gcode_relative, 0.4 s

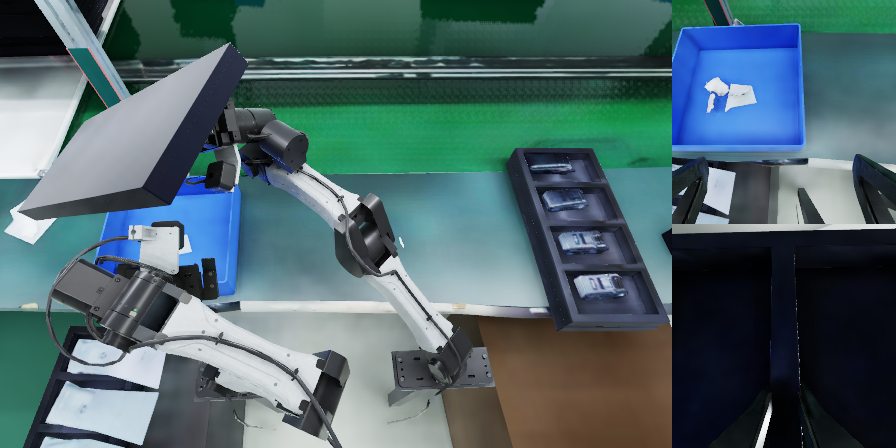R 256 251 476, -55 63 55, -32 -76 56, 16. L 148 284 257, 71 6 -70, 5 -100 -4, 98. Camera -127 36 859, 50 -3 -86, -5 -100 1

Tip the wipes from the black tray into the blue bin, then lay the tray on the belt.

T1 G91 G1 X-0.4 Y-1.0 Z0.2 A0.3 B-0.2 C-0.3 S0.0
